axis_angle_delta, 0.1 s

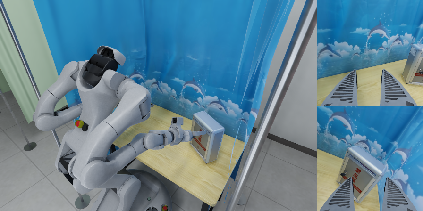R 321 -317 300, 90 -14 -42, 7 -89 45, 92. L 379 115 286, 89 -25 -37, -26 -97 2, 69. Camera -448 -683 1050, 63 54 -56, 65 -76 0

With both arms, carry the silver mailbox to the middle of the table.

right position: -1.5 -2.5 -1.7; rotation: -0.95 0.29 0.07 13.2; gripper: 7.9
left position: 2.5 -6.1 -0.5; rotation: 0.07 -0.15 -0.99 6.7; gripper: 4.6
